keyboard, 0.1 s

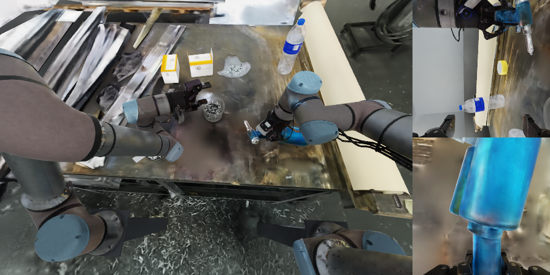R 260 646 325, -2 100 -1, 4 -1 -100, 36. L 0 520 453, 89 17 42, -17 98 -4, 88. Camera 760, -2 90 44, 100 2 0

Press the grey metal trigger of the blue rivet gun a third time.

R> d3 f4 s2 i1 q1 l1 x36
